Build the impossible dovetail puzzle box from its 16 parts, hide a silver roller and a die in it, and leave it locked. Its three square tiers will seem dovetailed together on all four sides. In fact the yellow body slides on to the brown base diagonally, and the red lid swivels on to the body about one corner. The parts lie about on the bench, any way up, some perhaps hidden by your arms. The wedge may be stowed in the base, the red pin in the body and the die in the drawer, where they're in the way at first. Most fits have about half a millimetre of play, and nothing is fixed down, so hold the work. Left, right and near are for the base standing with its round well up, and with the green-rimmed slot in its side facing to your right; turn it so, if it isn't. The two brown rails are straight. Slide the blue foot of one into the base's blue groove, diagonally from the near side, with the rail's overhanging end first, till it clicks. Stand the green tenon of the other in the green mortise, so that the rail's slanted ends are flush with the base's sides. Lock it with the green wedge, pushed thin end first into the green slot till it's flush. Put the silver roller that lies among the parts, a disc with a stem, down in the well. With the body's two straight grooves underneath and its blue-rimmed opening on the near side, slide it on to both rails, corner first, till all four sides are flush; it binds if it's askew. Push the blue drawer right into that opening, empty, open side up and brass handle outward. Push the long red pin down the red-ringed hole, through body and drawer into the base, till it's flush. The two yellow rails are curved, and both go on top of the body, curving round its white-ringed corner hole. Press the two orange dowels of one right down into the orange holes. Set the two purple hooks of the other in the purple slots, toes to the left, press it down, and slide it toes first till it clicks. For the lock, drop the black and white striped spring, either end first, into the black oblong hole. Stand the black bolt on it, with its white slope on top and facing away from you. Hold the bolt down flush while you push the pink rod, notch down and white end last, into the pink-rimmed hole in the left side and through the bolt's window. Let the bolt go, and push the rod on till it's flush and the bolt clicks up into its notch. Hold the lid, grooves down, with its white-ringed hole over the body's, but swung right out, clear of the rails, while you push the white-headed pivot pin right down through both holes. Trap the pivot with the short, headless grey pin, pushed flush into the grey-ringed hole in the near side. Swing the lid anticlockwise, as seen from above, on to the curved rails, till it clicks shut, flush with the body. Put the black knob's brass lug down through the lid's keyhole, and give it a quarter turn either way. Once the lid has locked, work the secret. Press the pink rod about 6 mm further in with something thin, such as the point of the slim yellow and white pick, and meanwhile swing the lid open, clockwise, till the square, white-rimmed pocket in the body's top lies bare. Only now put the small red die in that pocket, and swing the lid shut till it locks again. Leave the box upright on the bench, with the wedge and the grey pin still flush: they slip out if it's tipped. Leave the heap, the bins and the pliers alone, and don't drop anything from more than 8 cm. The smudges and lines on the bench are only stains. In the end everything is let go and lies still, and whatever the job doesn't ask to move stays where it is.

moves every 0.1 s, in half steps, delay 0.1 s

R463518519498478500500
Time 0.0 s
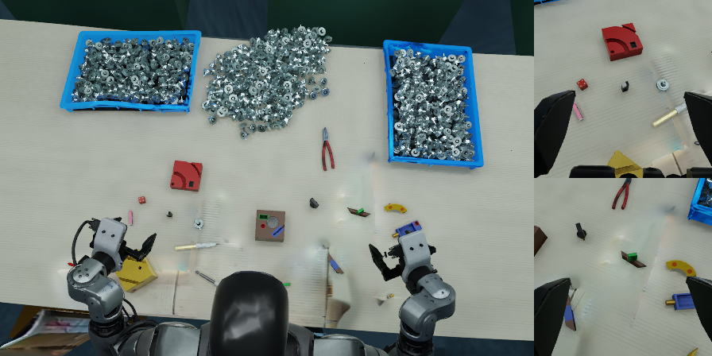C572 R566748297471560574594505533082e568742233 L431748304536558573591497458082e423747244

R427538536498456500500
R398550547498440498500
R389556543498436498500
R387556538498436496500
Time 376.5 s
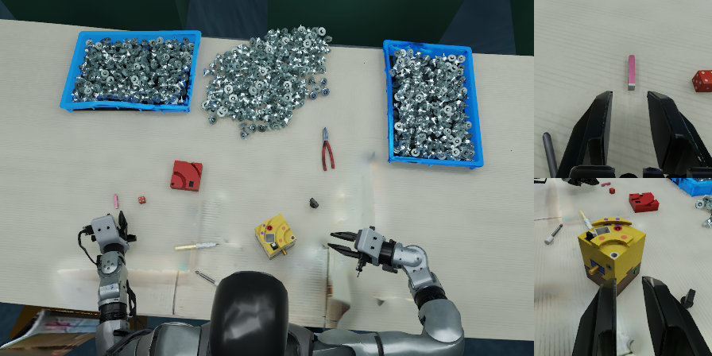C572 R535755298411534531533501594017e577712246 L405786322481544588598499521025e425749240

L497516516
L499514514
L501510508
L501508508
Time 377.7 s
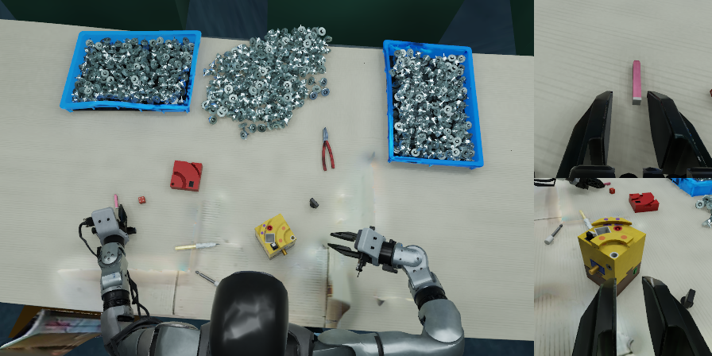C572 R535755298411534531533501594017e577712246 L403790327481545587598499522025e426750246

L506500503
L506500503
L506500503
L506500503
L504500502
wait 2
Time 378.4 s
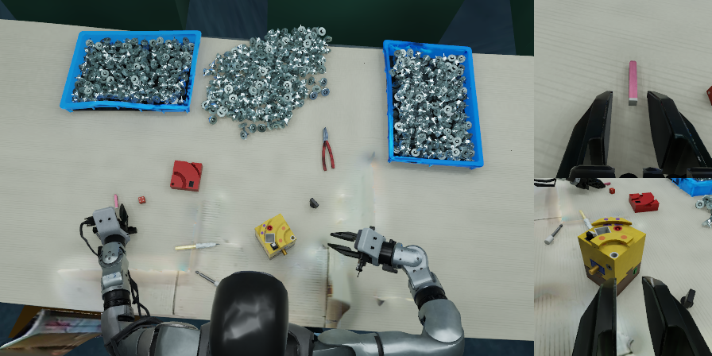C572 R535755298411534531533501594017e577712246 L404790327481545587598499521025e426750246

hold
L500500500500500500474
L500500500500500500474
L500500500500500500488
L500500500500500500495
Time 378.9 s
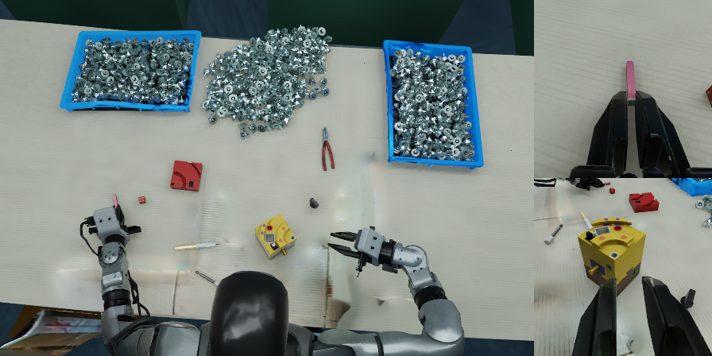C572 R535755298411534531533501594017e577712246 L404790327481545588598499521005e426750246

L500500500500500500495
L500500500500500500495
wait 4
R484502497513478487483 L502476500
R468504497528458476483 L506452499
R457508496537444467494 L536446497502512502495
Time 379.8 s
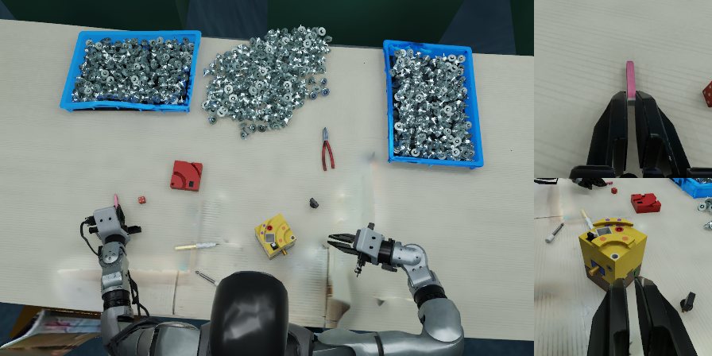C572 R533755298410535527527496596003e576713247 L405788327482545587598500520005e426750246

R457512494539442465500 L564450499502526502495
R459512493539440465500 L598464492500538502495
R459512493541440464500 L613472488500544504495
R459510495541440464500 L629482479500548502495
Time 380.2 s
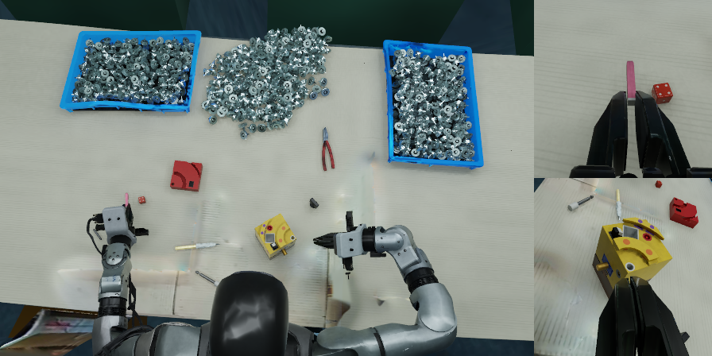C572 R526756297413549505489471595000e575716253 L416781325495545589600502505005e423746241

R459510495541440464500 L630484475500548504495
R455510494541440464500 L628486467498548504495
R457510494541440464500 L627488461498548504495
R457510496541440464500 L625490453498548502495
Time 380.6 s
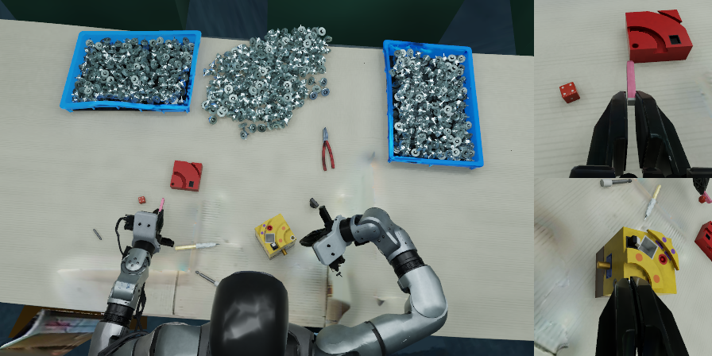C572 R518758296426567490450456575000e572717261 L438779321519546587597504477005e421744237

R458510498539440465500 L622490450498548502495
R458510498539440465500 L620490444498548500495
R460512497539440465500 L619490438496548500495
R462512497541440464500 L617490430496546500495
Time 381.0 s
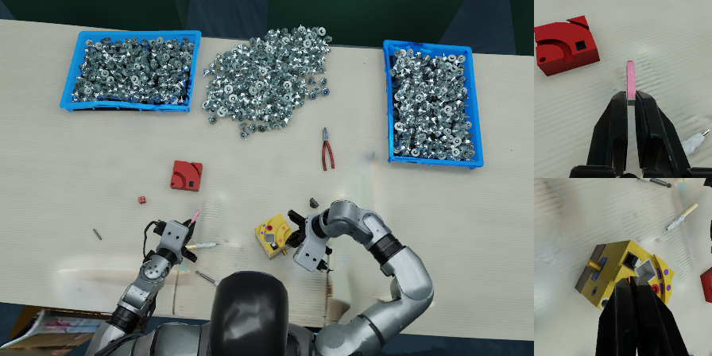C572 R510759295449585484417457535000e565718270 L461776311545547576585504447005e420741237

R462510497541440464500 L614490426496546500495
R476506498528460476500 L612486422496546498495
R488504499513482489500 L608486421496546498495
R498502500504496498500 L592488424494540499495
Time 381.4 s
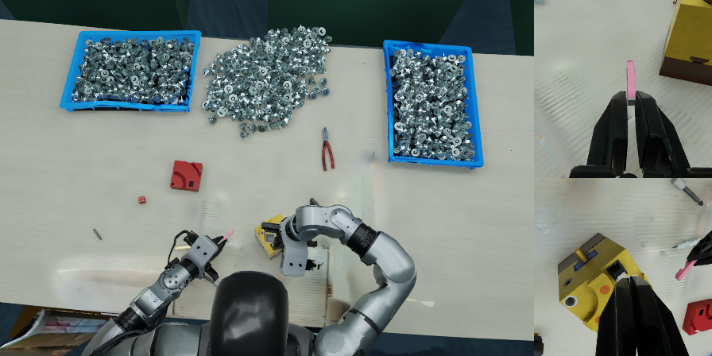C572 R505760295465593488406466507000e560717276 L478774300562548562569503428005e420741239

R496498500e498482504 L578492429494536499495
R494498501e498480504 L556494445494526499495
R496498498 L541496458496518498495
R494500497 L526498474496510498495
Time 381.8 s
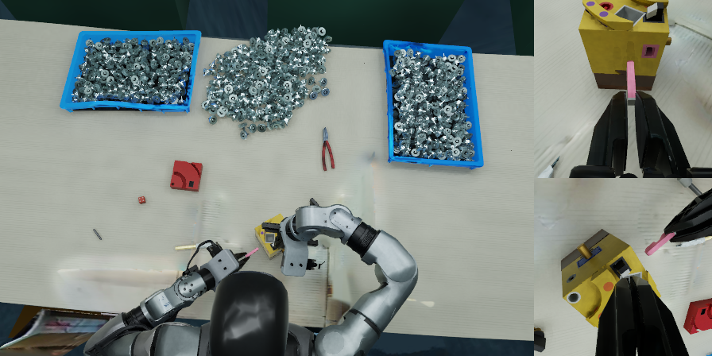C572 R506761295467594489406467506000e560715277 L491772291573548548554502416005e420742242

R494496499 L517500483498508498495e499496512
R494494501 L509502489e497494510
R494494501 L505502492
R494494501 L503502494
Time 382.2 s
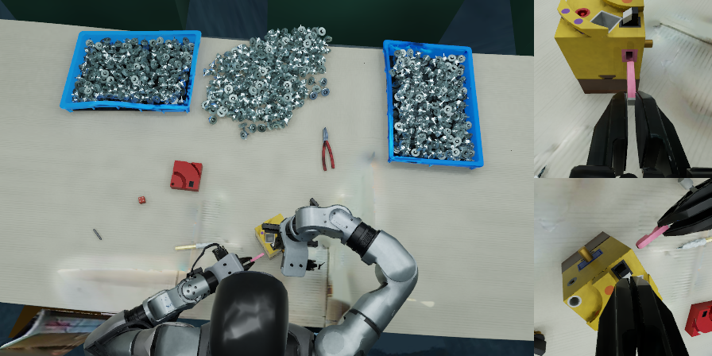C572 R506761295467594489406467506000e560715277 L493772288575548545550502414005e420742244

R494494501 L502500496
R494494501 L502502496
R494496501 L502502496
R496498498 L502502496
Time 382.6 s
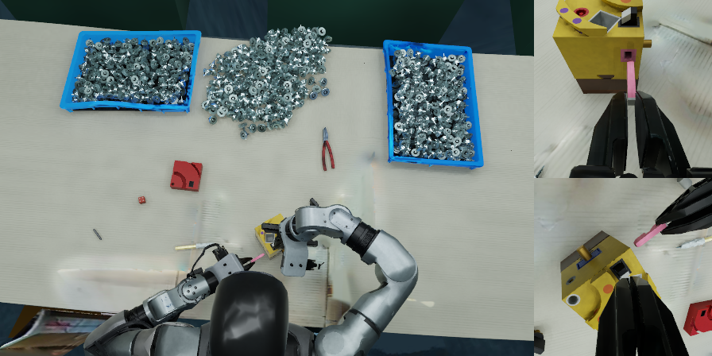C572 R506761295466594489406467505000e560715277 L493772288575548545550502414005e420742244

L502502496
L502502496
L502502496
L502502496
L502502496
L502502496
L502502496
L502502496
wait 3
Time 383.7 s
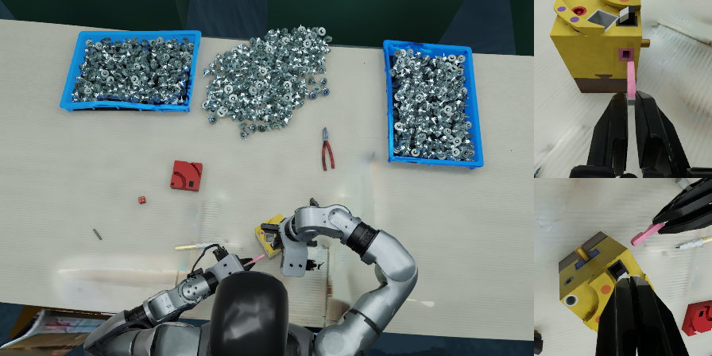C572 R505761295466593489406466505000e560715277 L493772288576548544550501413005e420742244

hold
R498502500
R498506500500502500500
R498510502502504498500
R500514502502506498500
R502516502502506498500
R502516502
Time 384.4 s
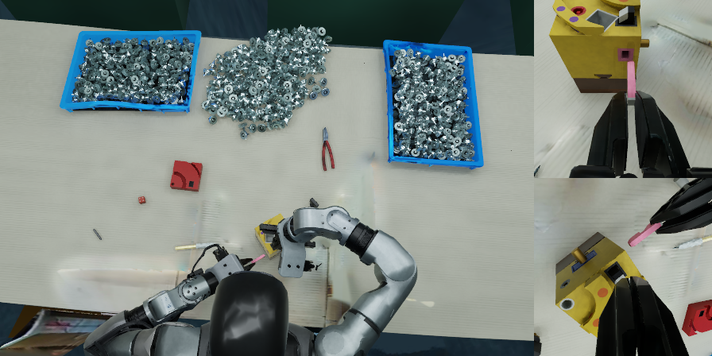C572 R504762295466593490406466506000e559715277 L493772288576548544550501413005e420742244

R502516504
R502518504
R504518504
R504518504
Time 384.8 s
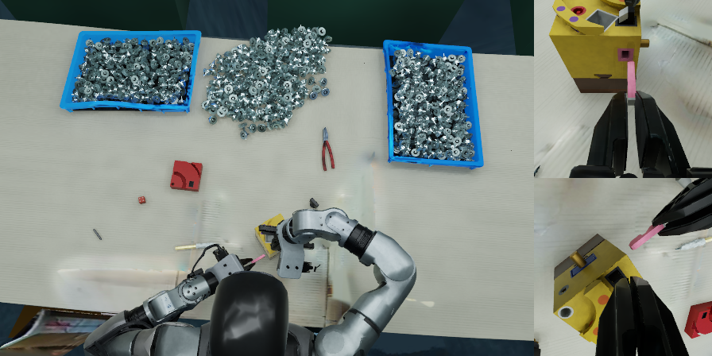C572 R504764295465593490406466507000e559716277 L493772288576548544550501414005e420742244

R504518502
R504520502
R506520503
R506520503
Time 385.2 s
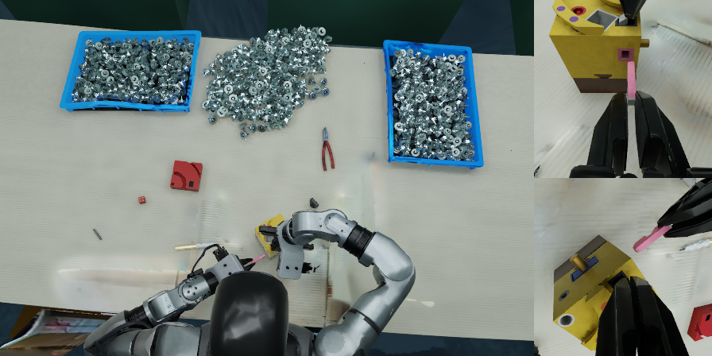C572 R504766295465593490406466507000e559718277 L493772288576548544550501414005e420742244

R506514503
R504510502
R504506502
R504506502
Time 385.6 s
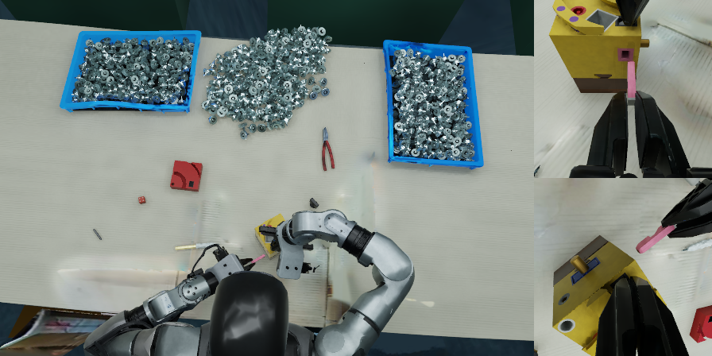C572 R504767295465593490406466507000e559718277 L493772288576548544550501414005e420742244

R506506501
R506506501
R506506501
R506506501
R506506501
R508508503
R510512503
R508510503
R508510501
R510510501
R510510501
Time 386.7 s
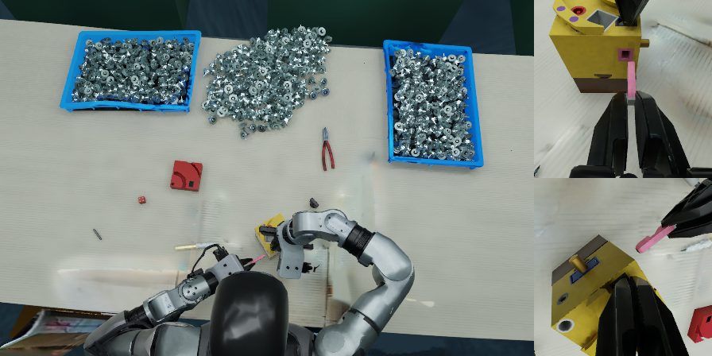C572 R504767295464593490407465507000e559718277 L493772288576548544550501414005e420742244

R508510501
R510510501
R508510501
R508510501
R510510501 L502500504
R510510501 L505500508502500498495
R508510499 L505502510502500496495
R508510499 L505504510504500496495
R508510501 L505502508
R510510501 L502500504
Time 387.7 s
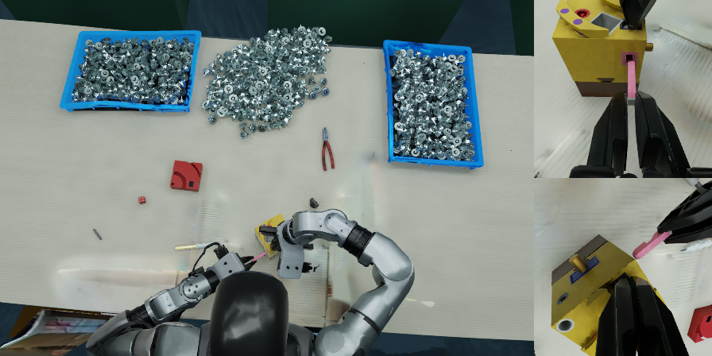C572 R504767295464593490407465507000e559718277 L494772289576546545551500414005e421743244

R510510501
R508510499
R508510499
R508510501
R508510501
R510510501
R508510499
R508510499
R510510501 L504500502
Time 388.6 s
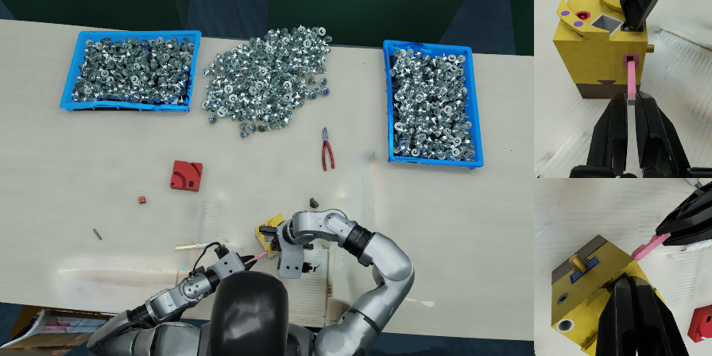C572 R504767295464593490407465507000e559718277 L494772289577545546551501414005e421744244

R510510501 L506500503
R508510501 L508502503
R508510499 L506504501
R508510499 L508502503
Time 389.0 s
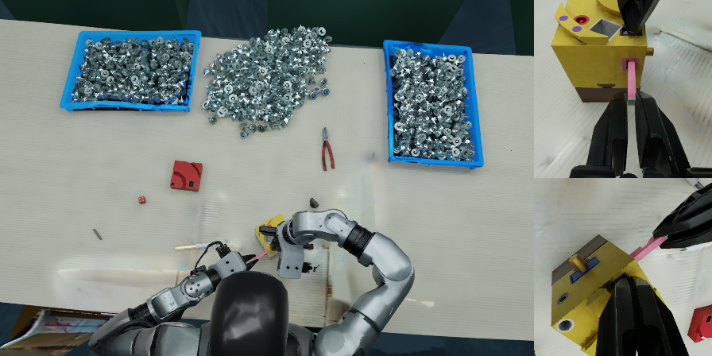C572 R504767295464593490407465507000e559718277 L495772290577545545550501413005e422745245

R508510499 L508500503
R508510501 L510500503
R510510501 L512500505
R510510501 L512500505
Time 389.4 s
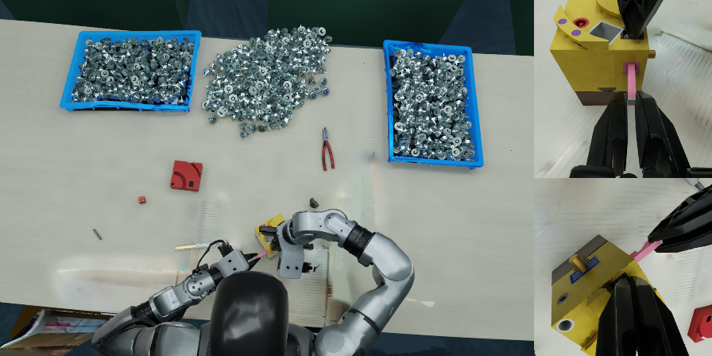C572 R504767295464593490407465507000e559718277 L497772291577546545550502413005e423746247

R508510499 L512500505e504502518
R508510499 L512500505e504502518
R508510501 L510500503
R508510501 L510500503
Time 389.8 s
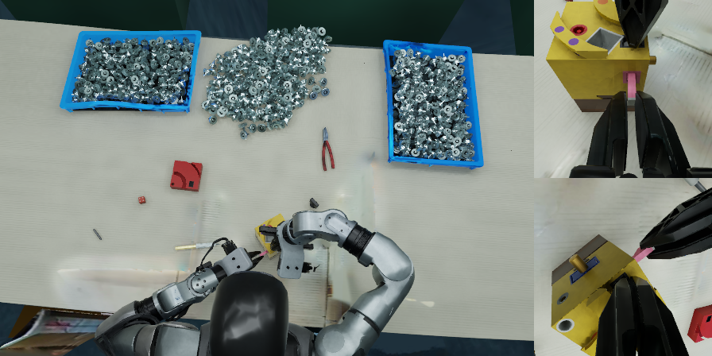C572 R504767295464593490407465507000e559718277 L498772292577546545550502413005e424747249

R510510501 L512500505
R508510499 L512500505
R508510499 L508500503
R508510499 L504500500
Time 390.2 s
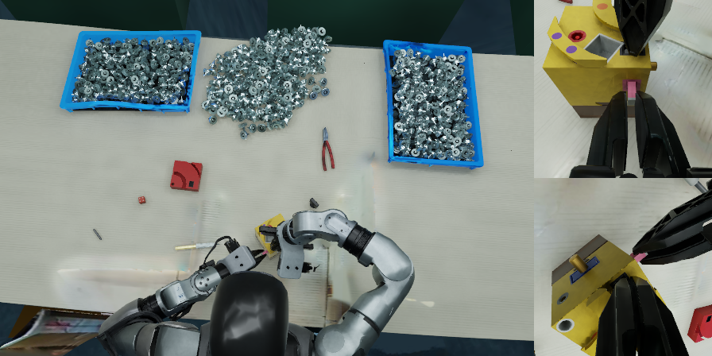C572 R504767295464593490407465507000e559718277 L500772293577546545550502413005e425748250

R510510501
R510510501
R508510501
R508510499
R508510499
R508510499
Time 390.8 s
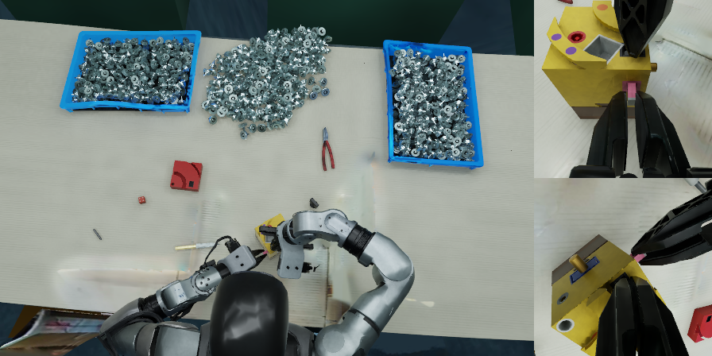C572 R504767295464593490407465507000e559718277 L500772293577545545550502414005e425748250

R510510501 L502500500498498500514
R508510501 L500500500500498500510
R508510501 L500500500500500500507
R508510499
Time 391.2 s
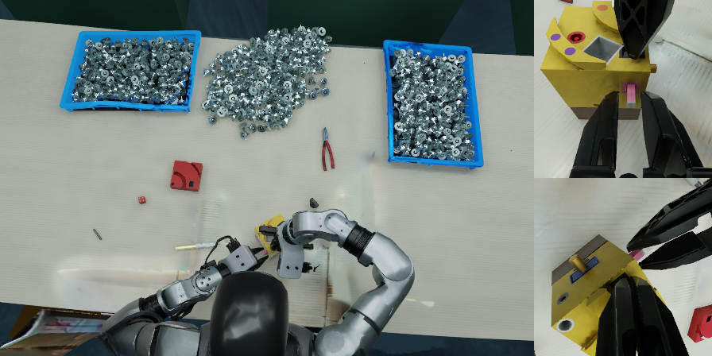C572 R504767295464593490407465507000e559718277 L501772293576545546551500414015e426749250

R508510499
R508510499
R508510501 L483486491504500496500
R508510501 L470470482507500491500
R510510501 L475484486518500472500
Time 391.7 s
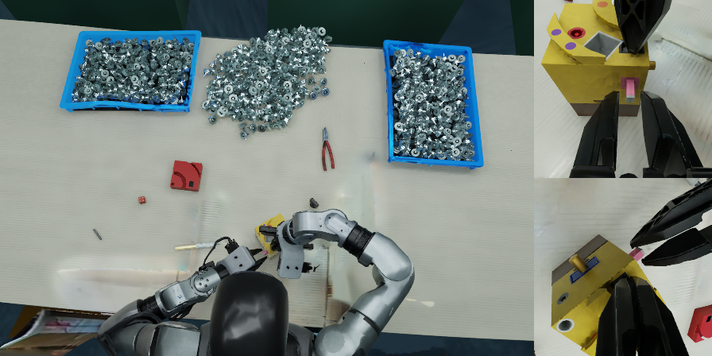C572 R504767295464593490407465507000e559718277 L499772292577545546551500414015e425748248

R508510499 L492504497530500455500
R508510499 L497512506527498466484
R508510499 L500506500517502487484
R510510501 L500500498506504498500
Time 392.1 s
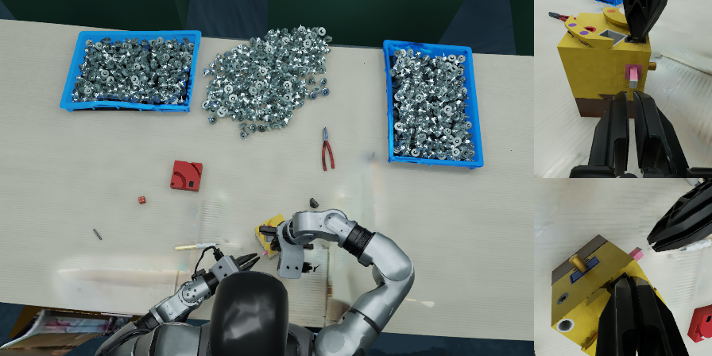C572 R504767295464593490407465507000e559718277 L496772291582524551553500415002e424748238

R510510501 L502502498
R510510501
R508510499
R508510499
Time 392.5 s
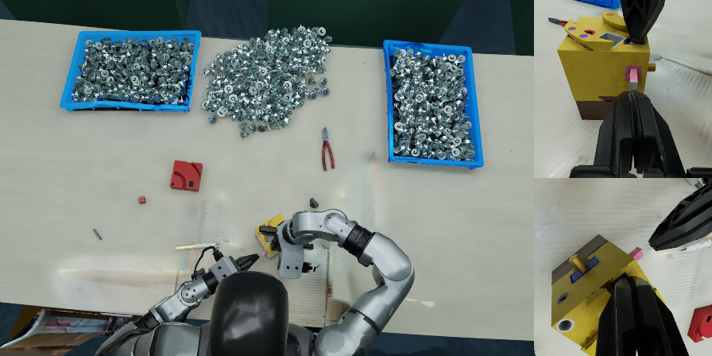C572 R504767295464593490407465507000e559718277 L496772291583523551552500414000e424748239

R508510499
R510510501
R508510501
R508510501
R508510499
R508510499
R508510499
R508510501 L504498502
R510510501 L508498503
R510510501 L510498505
R508510499 L512498505
R508510499 L510500505
R508510499 L510500505
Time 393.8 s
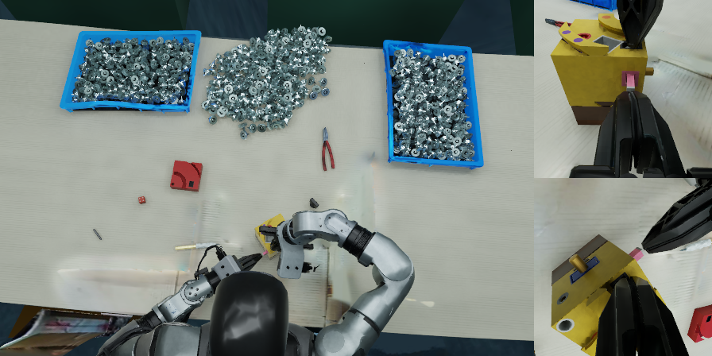C572 R504767295464593490407465507000e559718277 L498772292584523550551500414000e425749239

R508510501 L511500507
R510510501 L511500507
R510510501 L511502507
R508510499 L511502507
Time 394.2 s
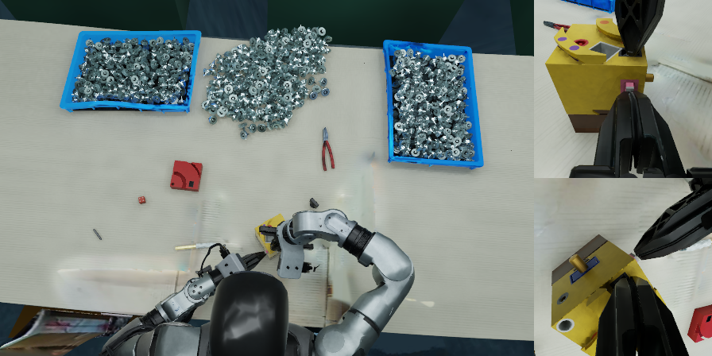C572 R504767295464593490407465507000e559718277 L500772293584522550551500414000e427750241

R508510499 L508502505
R508510499 L504502504
R510510501
R508510501
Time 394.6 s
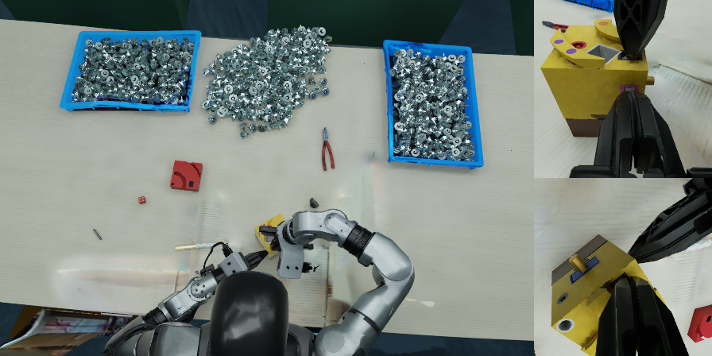C572 R504767295464593490407465507000e559718277 L501772293584523550551500414000e427751241

R508510501
R508510499
R508510499
R508510499
R508510501
R504496500
R500482500500500500500
R500474498
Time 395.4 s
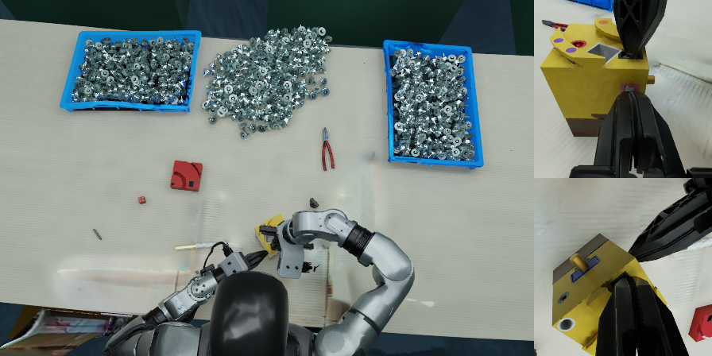C572 R504767295465593491406466507000e559718277 L501772293584523550551500414000e427751242

R498470498
R500470500
R500470500
R500480500
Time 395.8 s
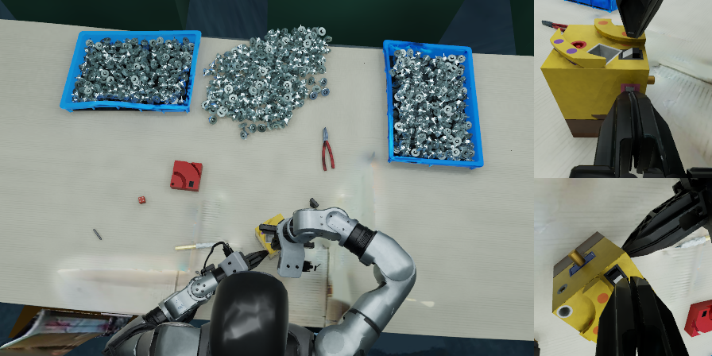C572 R504763295465593490406465507000e559716277 L502772293584523550551500414000e428751242

R500488500
R500494502
R500496502
R500496502
